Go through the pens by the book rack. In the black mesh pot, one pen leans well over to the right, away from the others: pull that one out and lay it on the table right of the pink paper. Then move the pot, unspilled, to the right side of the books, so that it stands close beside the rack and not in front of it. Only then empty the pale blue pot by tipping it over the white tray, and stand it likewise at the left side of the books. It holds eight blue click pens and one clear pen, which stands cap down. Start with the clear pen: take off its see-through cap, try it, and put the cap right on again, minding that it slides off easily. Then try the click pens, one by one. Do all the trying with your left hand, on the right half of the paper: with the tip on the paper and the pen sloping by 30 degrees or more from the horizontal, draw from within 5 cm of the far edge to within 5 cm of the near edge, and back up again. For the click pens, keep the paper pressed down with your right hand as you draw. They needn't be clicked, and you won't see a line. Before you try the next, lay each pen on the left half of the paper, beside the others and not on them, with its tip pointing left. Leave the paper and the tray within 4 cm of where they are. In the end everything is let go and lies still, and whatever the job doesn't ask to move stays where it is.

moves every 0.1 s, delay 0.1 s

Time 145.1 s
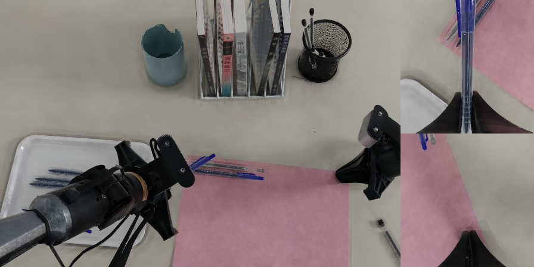C566 R559716319431572496541544580000 L481704311524591535548520415007

R501505497 L504495501
R501505496 L503495501
R501505496 L503496501
R501505497 L502496502
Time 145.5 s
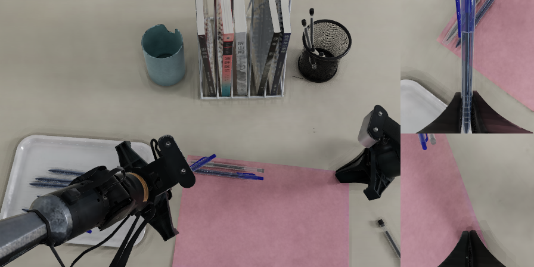C566 R559716319431572496541544580000 L481704311524591535548520415007

R501505497 L502496502
R501505497 L502496502
R501505497 L501497501
R501505497
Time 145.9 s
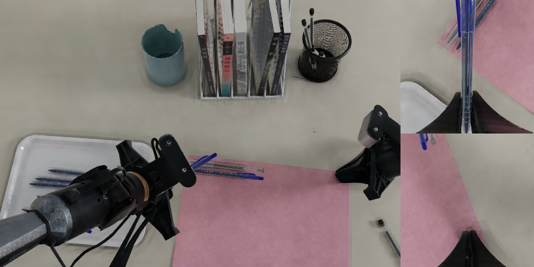C566 R559716319431572496541544580000 L482703312525590535548520415007

R501505497
R501505497
R501505497
R501505497 L509501502501501498493
R501505497 L518501504503502496493
R501505497 L531502507505504492493
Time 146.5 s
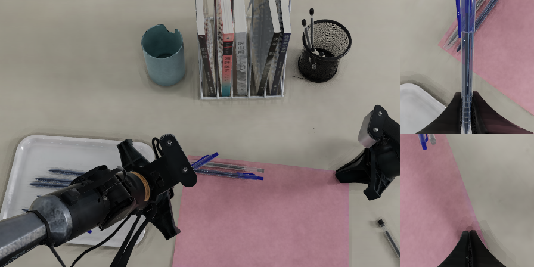C566 R559716319431572496541544580000 L483703312526590536548521415007

R501505497 L540504509506504489493
R501505497 L544504509506505487493
R501505497 L546504510505504486493
R501505497 L546504510504504485493
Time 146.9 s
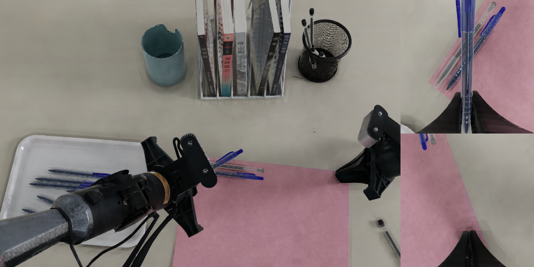C566 R559716319431572496541544580000 L493703314535585540546521414007

R501505497 L547504509504504485493
R501505497 L533503506502503489493
R501505497 L533502507502503488493
R501505497 L537503508501502486493
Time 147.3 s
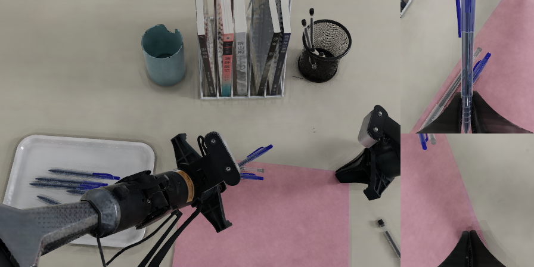C566 R559716319431572496541544580000 L508704317550576541545518412007

R501505497 L543504508501503484493
R501505497 L546503508500504483493
R501505497 L546502508500505482493
R501505497 L541502507500505483493
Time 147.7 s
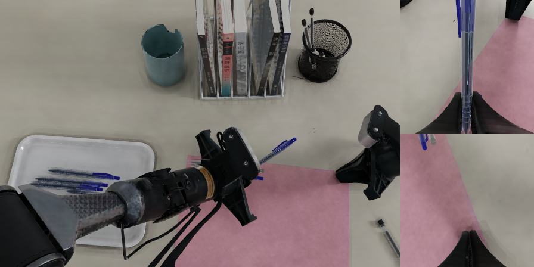C566 R559716319431572496541544580000 L522706320563566540544511411007

R501505497 L537506506499504485493
R501505497 L534511505499504486493
R501505497 L523515504499502490493
R501505497 L512518502499501494493
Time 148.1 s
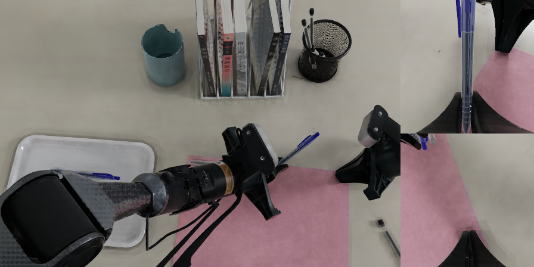C566 R559716319431572496541544580000 L534708322575556536541504409007

R501505497 L505515501499500497493
R501505497 L502511501
R501505497 L501505499
R501505497 L502502496501500498493
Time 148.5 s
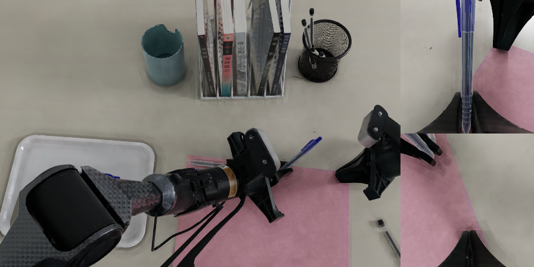C566 R559716319431572496541544580000 L536712322577554535541501409007

R501505497 L502503482501503498493
R501505497 L502504469500506499493
R501505497 L501504459500508500493
R501505497 L501504454500509500493
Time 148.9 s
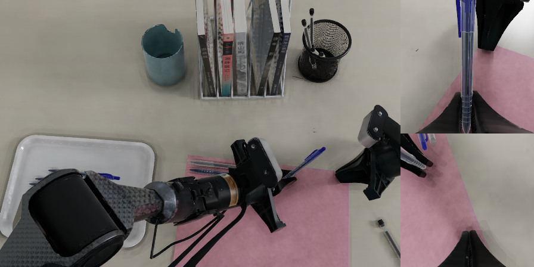C566 R559716319431572496541544580000 L537712316579552532537501407007

R501505497 L499504461500507500493
R501505497 L497504462500507500493
R501505497 L495505460499507501493
R501505497 L495505464500506501493
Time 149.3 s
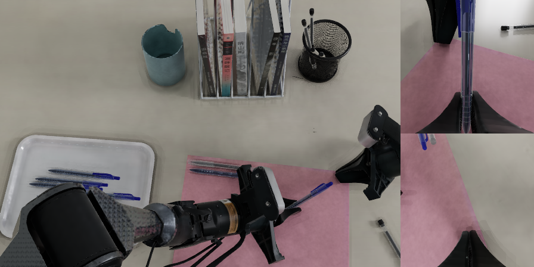C566 R559716319431572496541544580000 L538712304582552525529501404007

R501505497 L494505462500507501493
R501505497 L492505460500508501493
R501505497 L491505464500507501493
R501505497 L490505463500507501493
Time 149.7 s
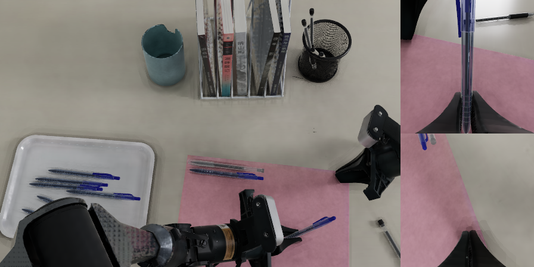C566 R559716319431572496541544580000 L537712289584552516518501402007

R501505497 L489505462500507501493
R501505497 L491506479500504501493
R501505497 L494507497500500501493
R501505497 L498507520500495501493
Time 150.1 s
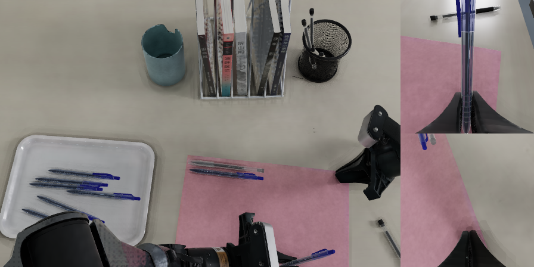C566 R559716319431572496541544580000 L535712279585552510511501401007

R501505497 L501506535500492501493
R501505497 L501506536499492502493
R501505497 L499508539499491502493
R501505497 L499508541499491502493
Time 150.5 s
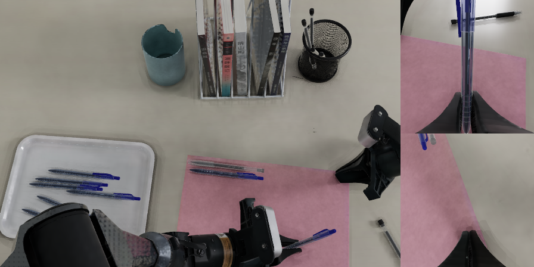C566 R559716319431572496541544580000 L537712287585551515516502401007

R501505497 L499507538499492502493
R501505497 L497508540499491502493
R501505497 L496507542499491502493
R501505496 L495508538499491502493
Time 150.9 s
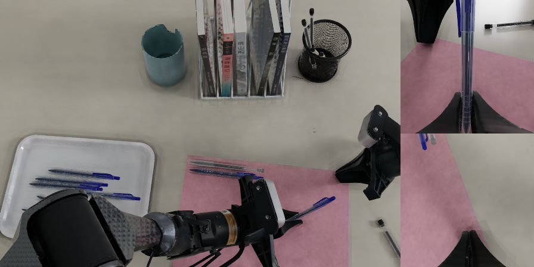C566 R559716319431572496541544580000 L538712298583551522524502403007

R501505496 L494508540499491502493
R501505497 L493508542499491502493
R501505497 L492508538498492502493
R501505497 L491507535498492502493
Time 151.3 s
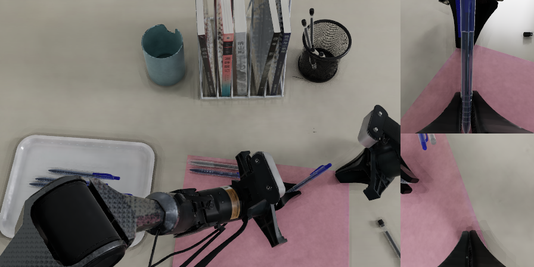C566 R559716319431572496541544580000 L538712313580551530534502406007

R501505497 L492505530499493502493
R501505497 L492507522499495502493
R501505497 L494496514499497501493
R501505497 L495486509
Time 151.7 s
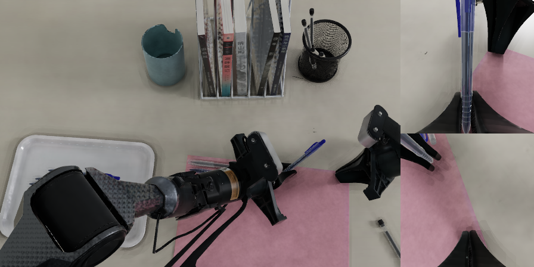C566 R559716319431572496541544580000 L537712321578552535539502408007

R501505496 L496481505
R501505496 L497479505
R501505497 L497486505
R501505497 L496494505
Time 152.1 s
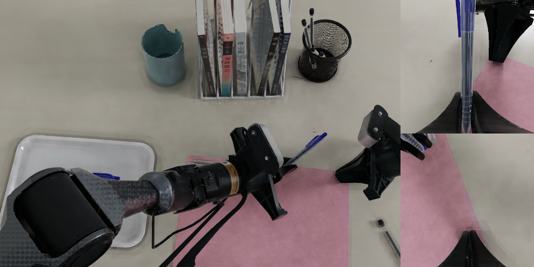C566 R559716319431572496541544580000 L537707322578553534540502408007

R501505497 L496499505
R501505497 L496500505
R501505497 L497500505
R501505497 L497500505
R501505497 L497500504
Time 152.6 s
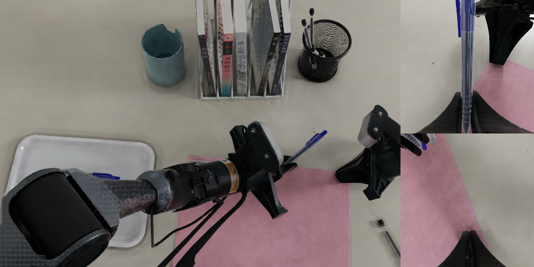C566 R559716319431572496541544580000 L536706322578553535540502408007

R501505497 L498500502
R501505497
R501505497
R501505497
R501505497
R501505497
R501505497 L498500499501499502493
R501505497 L496500498502499505493
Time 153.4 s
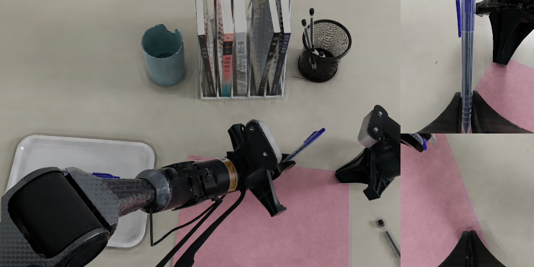C566 R559716319431572496541544580000 L536706323577553535541502409007

R501505497 L489501497504500511493
R501505497 L483504495506501517493
R501505497 L480505492506502521493
R501505497 L478506491506503523493
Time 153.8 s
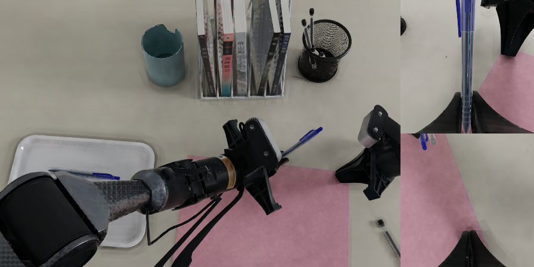C566 R559716319431572496541544580000 L533705324572558539541509409007

R501505497 L476506491505504524493
R501505497 L475506491504505524493
R501505497 L475506491502506524493
R501505497 L476504491500506523493
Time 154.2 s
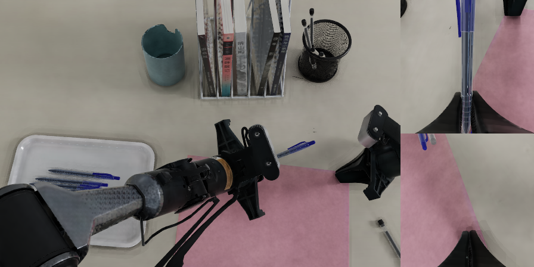C566 R559716319431572496541544580000 L524706322557572541533526409007

R501505497 L476503492498507523493
R501505497 L475502492497508523493
R501505497 L474503491494509522493
R501505497 L473503491492508522493
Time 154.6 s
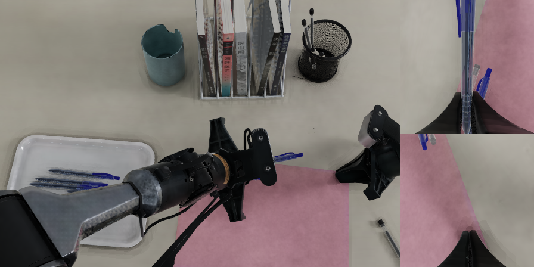C566 R559716319431572496541544580000 L515706320537586536517532407007

R501505497 L473504491489509521493
R501505497 L472504492488509520493
R501505497 L471505491485510518493
R501505497 L471507489483510517493
